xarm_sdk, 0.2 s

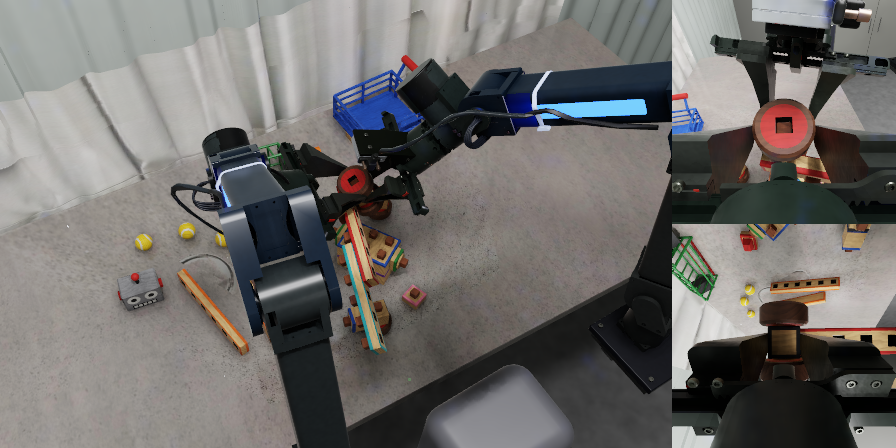R 355 -2 260, 29 61 -74, -95 29 -13, 31. L 358 24 285, -7 -92 -37, -99 11 -8, 51. Camera -169 354 1037, 51 -29 -81, -51 -86 -1
right.set_servo_cartesian([355.0, -2.3, 259.9, -170.1, 41.1, -100.5])
right.set_gripper_position(315)
left.set_servo_cartesian([357.9, 23.5, 284.6, -167.7, -67.5, -107.9])
left.set_gripper_position(519)

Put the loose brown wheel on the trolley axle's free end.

right.set_servo_cartesian([361.8, 11.7, 286.6, -165.5, 46.6, -95.2])
right.set_gripper_position(0)
left.set_servo_cartesian([355.2, 28.1, 254.8, -175.5, -62.3, -100.6])
left.set_gripper_position(107)
